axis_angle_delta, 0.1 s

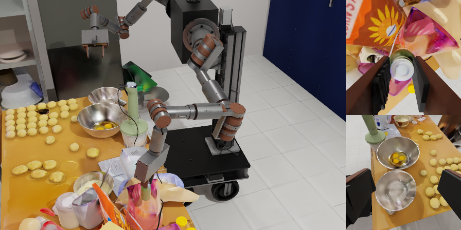R 590 -136 321, 9 77 -64, 99 -11 1, 72. L 462 859 266, 21 -5 -98, -66 -75 -10, 23. Base. Head 18 54. Camera 590 1907 1282, -17 -81 -56, -98 21 0

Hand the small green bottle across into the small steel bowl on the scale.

right rotation: -0.10 -0.75 0.65 0.1
left position: 7.4 -4.2 6.1; rotation: -0.46 -0.54 0.71 5.0; gripper: 2.0
head: -0.1 -0.2
